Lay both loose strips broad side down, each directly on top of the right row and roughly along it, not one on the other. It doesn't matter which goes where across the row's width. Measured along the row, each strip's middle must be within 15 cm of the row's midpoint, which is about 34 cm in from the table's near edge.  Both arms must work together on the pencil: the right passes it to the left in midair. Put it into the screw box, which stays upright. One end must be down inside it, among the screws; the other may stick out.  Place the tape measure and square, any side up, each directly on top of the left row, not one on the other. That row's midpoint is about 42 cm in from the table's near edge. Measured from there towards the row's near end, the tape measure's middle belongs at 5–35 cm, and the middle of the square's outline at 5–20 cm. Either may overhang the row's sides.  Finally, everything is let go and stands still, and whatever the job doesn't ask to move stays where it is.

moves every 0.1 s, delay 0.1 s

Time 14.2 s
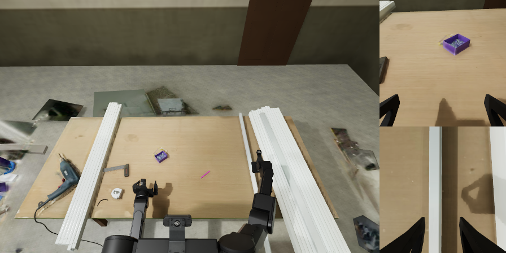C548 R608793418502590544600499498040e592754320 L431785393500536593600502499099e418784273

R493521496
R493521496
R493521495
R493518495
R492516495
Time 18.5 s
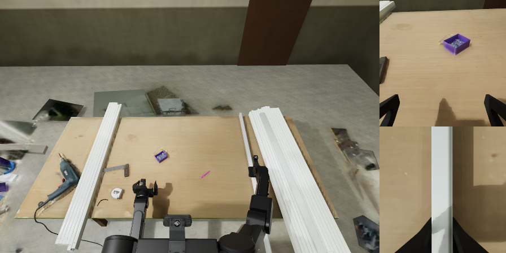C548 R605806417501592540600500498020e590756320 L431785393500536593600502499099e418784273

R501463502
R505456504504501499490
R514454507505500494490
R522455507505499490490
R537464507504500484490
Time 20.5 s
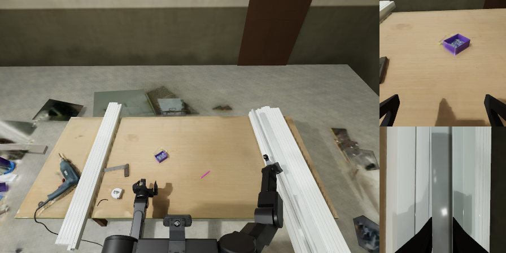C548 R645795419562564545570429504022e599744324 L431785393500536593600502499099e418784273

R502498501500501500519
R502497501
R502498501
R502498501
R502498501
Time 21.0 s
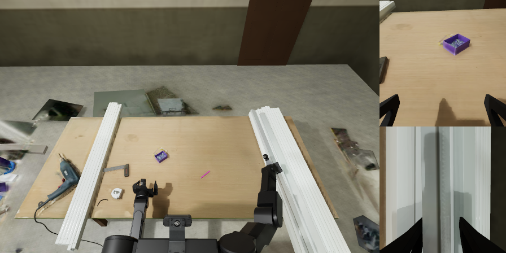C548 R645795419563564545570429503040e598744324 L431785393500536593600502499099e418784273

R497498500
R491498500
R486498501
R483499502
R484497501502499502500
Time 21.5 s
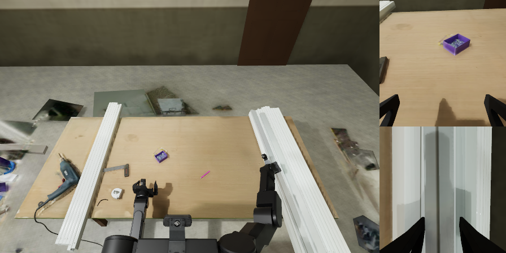C548 R642795419563565543570429504040e598745324 L431785393500536593600502499099e418784273

R485494500502499503500
R484484500501499509500
R484478499500499515500
R490468501503500514500
R496465500503501513500
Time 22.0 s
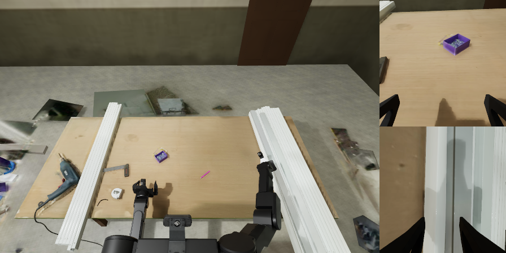C548 R631792420550576543582443506040e598746322 L431785393500536593600502499099e418784273

R502475500503501507500
R507482502503501500500
R506490500
R506491500
R506491500
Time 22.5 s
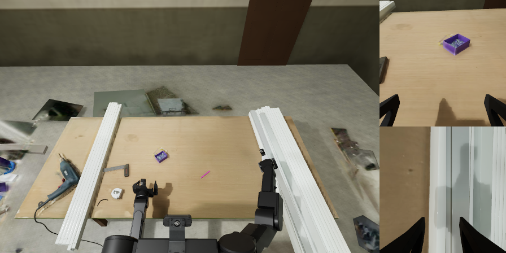C548 R629787420542580543587451505040e599746321 L431785393500536593600502499099e418784273

R506491500
R506492500
R504494500
R502497500
hold
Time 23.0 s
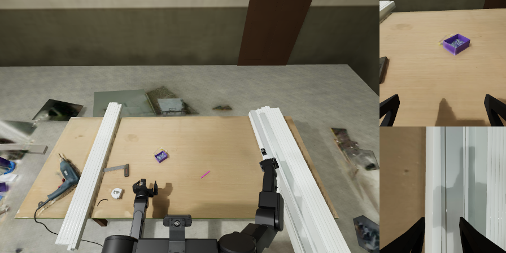C548 R631785420543579544587450505040e599746321 L431785393500536593600502499099e418784273

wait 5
R488501499501501502500
R475502499501503503500
R462507499501502505500
R450517499500501507500
R451517498500501506500
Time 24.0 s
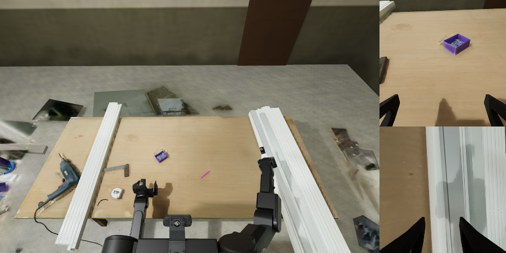C548 R623783419544579542588453497040e596750320 L431785393500536593600502499099e418784273

R454513498501501506500
R455511498501502506500
R454512497500502506500
R453513497500502507500
R455512497500502506500
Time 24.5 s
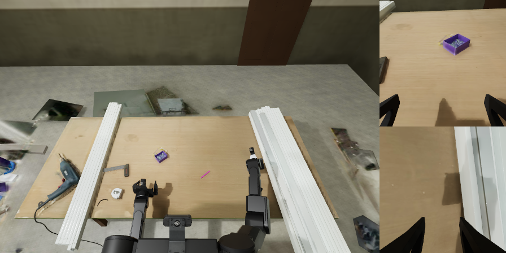C548 R604785419539582541592461490040e587758321 L431785393500536593600502499099e418784273

R456512496500502506500
R455513496500502506500
R455513495500502506500
R455513495499502506500
R455512495499502506500
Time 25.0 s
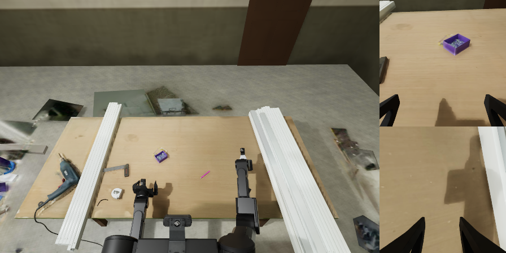C548 R588786418536584541593469483040e577764322 L431785393500536593600502499099e418784273

R454512496500502506500
R454513495500502506500
R453514494499501506500
R453514494499501505500
R453513494499502505500
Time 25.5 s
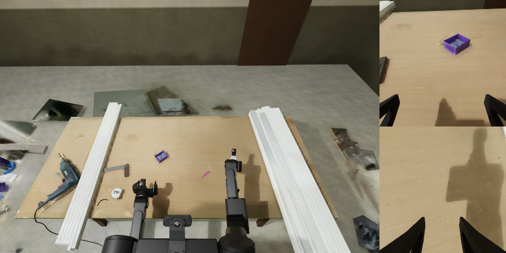C548 R569788417531586540594478474040e564769323 L431785393500536593600502499099e418784273

R452513494499502506500
R452513495499501506500
R453512494499501506500
R454513493499502506500
R453513493499502506500e464507496
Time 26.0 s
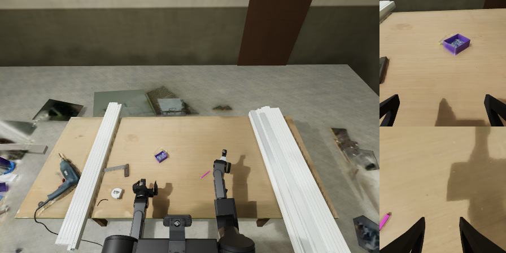C548 R553789417527588540594486468040e552771324 L431785393500536593600502499099e418784273

R452513493498501506500
R452514492498501507500
R457514492498502505500
R456517492498502505500
R453518492497501506500
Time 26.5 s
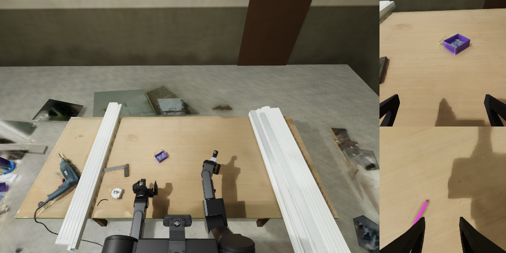C548 R535789416522589541592495461040e538773325 L431785393500536593600502499099e418784273

R467515492496500504500e489500500
R474519493497500502500e497500499
R481521495498500501500
R481523495497499502500
R483519494497499501500
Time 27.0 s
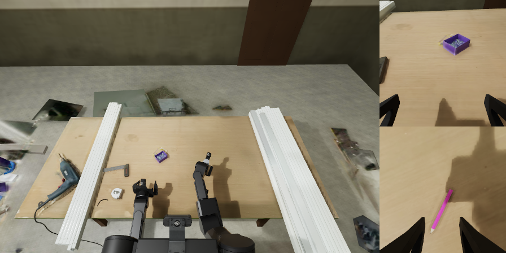C548 R524793416520589541591499458040e533772325 L431785393500536593600502499099e418784273

R484520492497499502500e502501499
R488521493497499501500e508501499
R497520494497497497500
R500519494497499499500
R497519493497499500500
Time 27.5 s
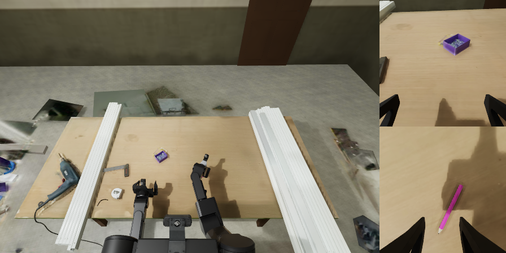C548 R520798416518590541591501458040e534772326 L431785393500536593600502499099e418784273

R496521492496499500500e508501499
R495522491496499500500e510500500
R500516494497498498500
R498512495
R496509495
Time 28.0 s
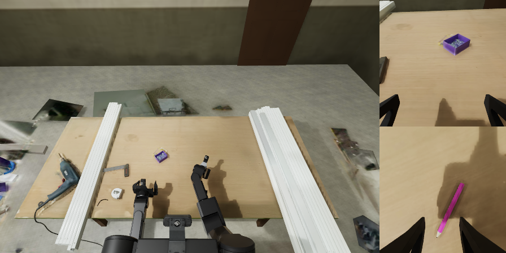C548 R520802415518590540591501458040e536772327 L431785393500536593600502499099e418784273

R496509495
R496509495
R496509495
R497507496
R498506496
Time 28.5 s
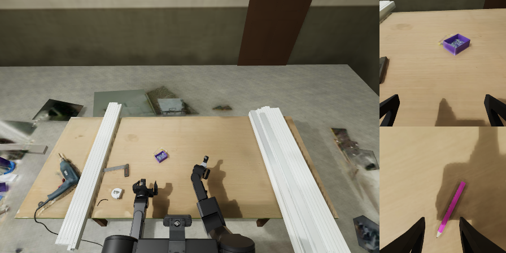C548 R520803415518590539591500458040e536772326 L431785393500536593600502499099e418784273

R498505497
R498504497
R498501499
hold
hold
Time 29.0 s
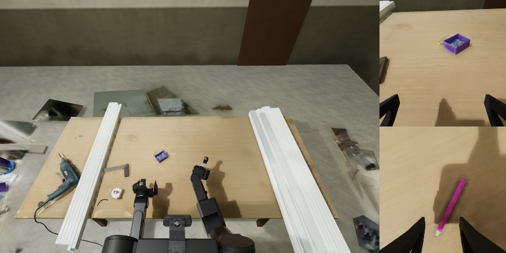C548 R520804414518591538591500458040e536772326 L431785393500536593600502499099e418784273

R500504499501503500500
R500508498501505500500
R498512495499504500500
R496511496e502499502
R498509498e507497504
R503505502
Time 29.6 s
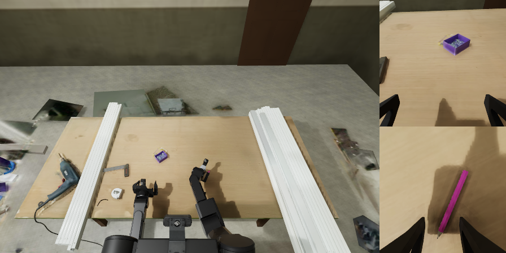C548 R518808413518591537589501454040e535772326 L431785393500536593600502499099e418784273

R507505503
R505504503
R504502502
R504502501e506497505
R504502501e506497505
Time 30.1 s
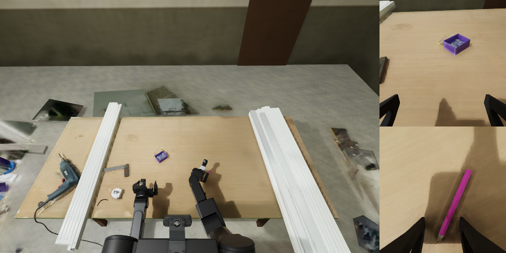C548 R518810413519590538589501454041e536772326 L431785393500536593600502499099e418784273

R505502501
R505502501499501499460
R505502501499501499460
R503502501499500500473
R501499501500499500494
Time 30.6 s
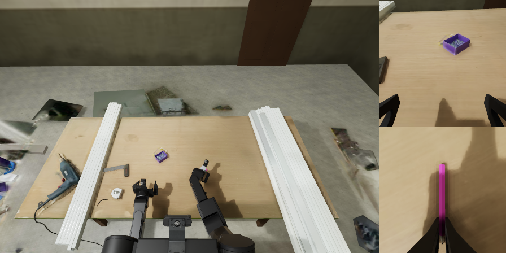C548 R520810413520590538588500453005e538772327 L431785393500536593600502499099e418784273

R501499499499500500495
R500500500500500500504
R500500500
hold
hold
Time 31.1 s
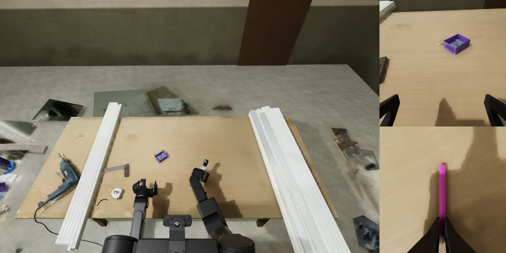C548 R519810413519591537588500453006e538772327 L431785393500536593600502499099e418784273

hold
R501500500500500500493
R500500500500500500493
R500500500500500500495
R500500500500500500495
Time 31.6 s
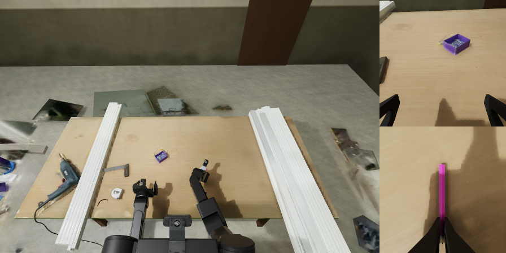C548 R519810413519591537588500453005e538772326 L431785393500536593600502499099e418784273

R501500500500500500495
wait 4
R499488500504495499495
R498476501509490498495
R499470502514487497495
R499468504516487496495
R495473503516487497495
R492479502515486497495e523503489
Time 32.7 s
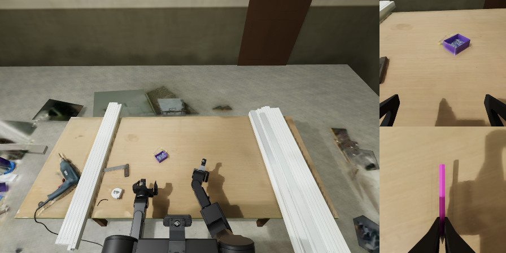C548 R517799414513580558597502474005e545775320 L431785393500536593600502499099e418784273

R492485500514486497495e523503489
R493487501515485496495
R490490499514486497495
R489491499513486497495
R490490500513486497495
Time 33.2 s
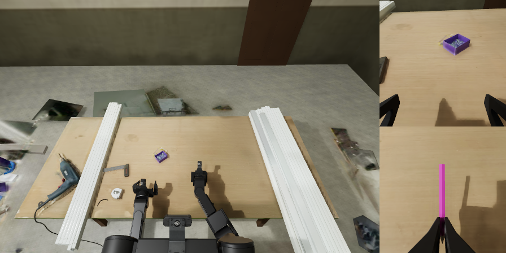C548 R511795414499562578600500502005e554776315 L431785393500536593600502499099e418784273

R492489500514487496495
R491491499514487497495
R490493499513486497495
R491493499512486496495 L511496503499506497493
R492492500513487496495 L522493506497511494493
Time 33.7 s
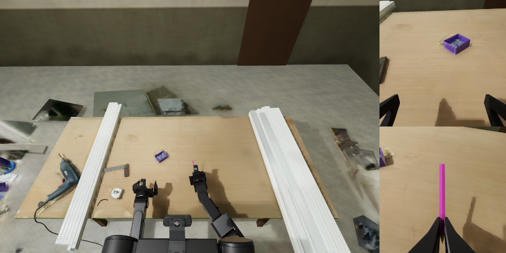C548 R505791414482543588597492524005e561776312 L432786392503537593600501497098e417784273

R491492500513487496495 L525488509497513494487
R491495500512486496495 L529481514499515493491
R493495502513486495495 L530482514499515493486
R496495505513488495495 L528486512498515493491
R494491507514488495495 L528490512497515493486
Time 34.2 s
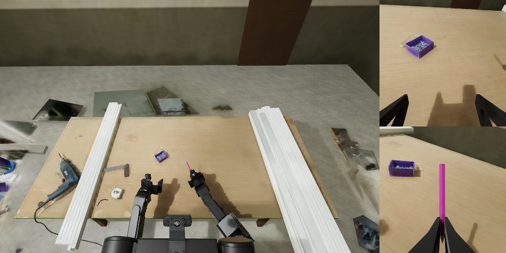C548 R498788412458521588586478546005e569773313 L449780396535540585594483469073e414783283

R493489508514487495495 L527490512497515493490
R494491507513487494495 L529490512497515493486
R496493508513488494495 L527491513497514494491
R500495508508494496495 L515496509498508497496
R500496508507495497495 L512497508498507498491
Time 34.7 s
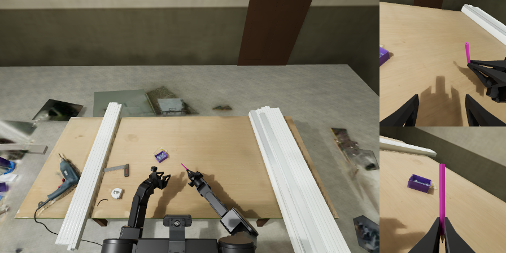C548 R492784413440506580573463557005e573768318 L463774400559536572580470449054e413781294

R497493505509492497495 L516498505497509496490
R499494508508493496495 L516495509498508496495
R502493509507496497495 L510495508498505498500
R502495508505497497495 L509498505498505498492
R500496506505497497495 L510498504499505497492
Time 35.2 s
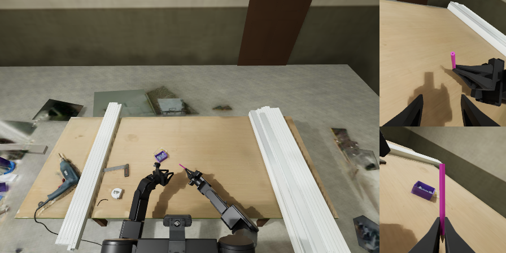C548 R490783412431498573565455561005e573766321 L469772401570535562571462441040e413779301

R501494507505497497495 L509498505499504499500
R502494507504497498495 L508498504499504498500
R502494507505497498495 L508497504500504498500
R502495507505498497495 L508498504499503499500
R502495507504498497495 L508497504499504498500
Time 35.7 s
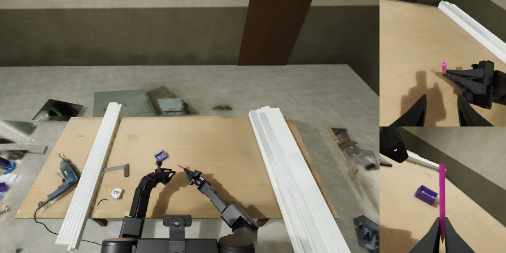C548 R488782412427495568561450562005e573765323 L472772403575534557567460437036e413778305

R502494507503499498495 L506497504499503498500
R504495508 L503500504
R504495507 L503500501
R504495506 L503499501
R504495506 L503499501
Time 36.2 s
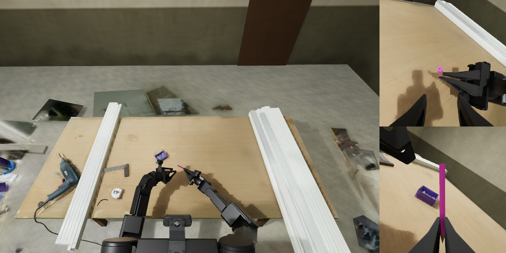C548 R488782413426495567559448562005e573764324 L473771403576533555564459436036e413778306

R503496505 L503499501
R502498503 L502499501
L502499501
hold
hold
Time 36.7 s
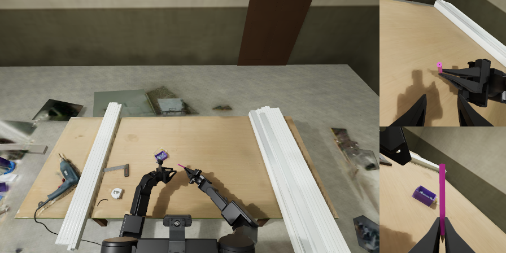C548 R489781414426495567559447561005e574763325 L474771403577533555564458436036e413778307

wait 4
L506502508
L512504515
L510503512
L509504509
L509506509
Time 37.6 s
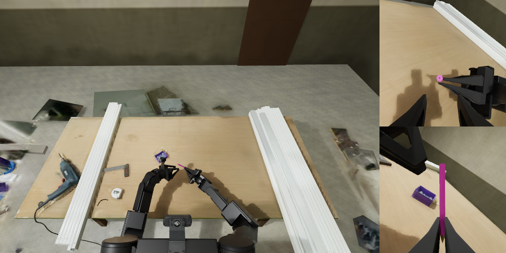C548 R489781414426495567559447561005e574763325 L478772408577533555564458436036e416777312

L512504510
L508501507
L504502506
L504503505
L506502505
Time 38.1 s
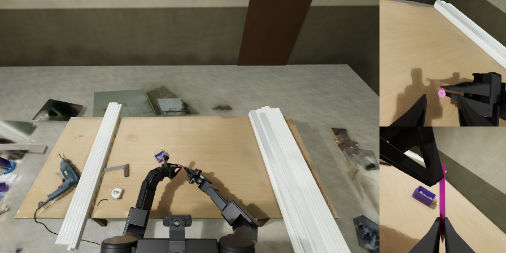C548 R489781414426495567559447561005e574763325 L482773412577533554564458436036e418776315

L506501505
L505502506
L505502506
L503502504
L501502501500500501464
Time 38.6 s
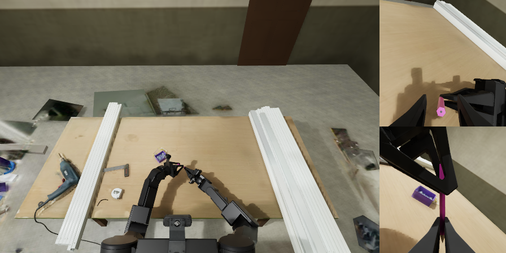C548 R489781414426495567559447561005e574763325 L484773414577533554564458436036e420775317

L499502500501499501465
L499501500501499501480
L500500499500500500494
L499500499500500500494
L499500499500500500494
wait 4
R500500500500500500525
R500500500500500500525
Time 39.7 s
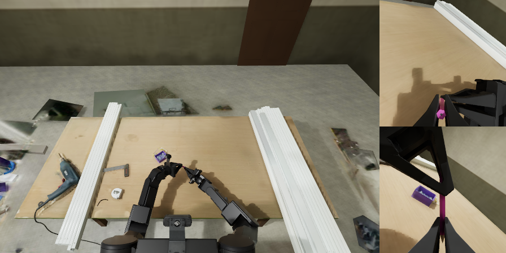C548 R489781414426495567559447561010e574763325 L485773414577533555564458435007e420775318

R500500500500500500519
hold
hold
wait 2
R507501493500500500505
R514501487500500500505
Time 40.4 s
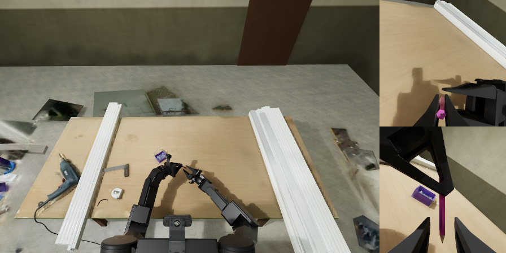C548 R490781414426495567559447561030e576763324 L485773414577534555564458435006e420775318

R520502480500500501507 L491501507503497501494
R519504474499499502506 L481502514505494502494
R519503473499499502508 L473506519505493502494
R521499476500500501506 L466509522505491503494
R521498477500500502508 L465508524505491503494
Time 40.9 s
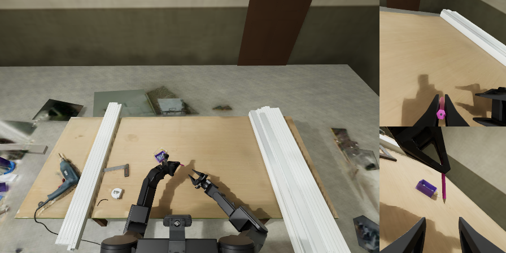C548 R501783405426496567558446561040e585762316 L477774420571530564571466438006e418774318

R520499476500500502506 L468504524505492502494
R518500477499500502507 L467505525505491503494
R517500478499499502505 L467506524505491502494
R509498486 L467507523505491502494
R502498493 L466507524505491503494
